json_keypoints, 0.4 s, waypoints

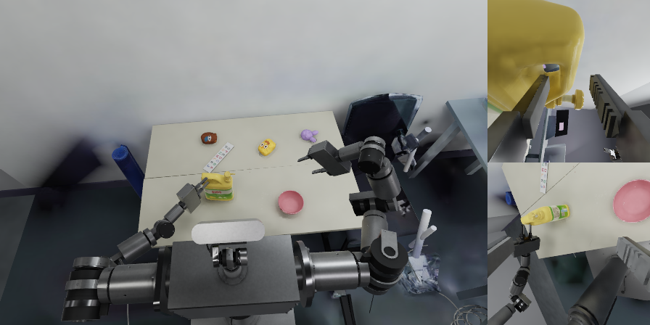R 425 -303 434, 25 56 -79, -34 -71 -61, 78. L 507 135 206, 75 -67 -1, 8 7 99, 31. Camera -162 -32 1417, 53 -1 -85, -6 -100 -2
{"right": {"points": [394.6, -370.0, 528.9, 441.5, -268.1, 464.0, 408.5, -338.0, 404.1]}, "left": {"points": [417.5, 214.9, 206.8, 508.9, 136.7, 231.0, 505.0, 133.2, 180.3]}}

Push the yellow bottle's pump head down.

{"right": {"points": [394.4, -370.0, 528.9, 441.5, -268.1, 464.1, 408.5, -338.0, 404.1]}, "left": {"points": [396.1, 235.1, 235.6, 487.4, 156.7, 259.3, 483.5, 153.4, 209.1]}}
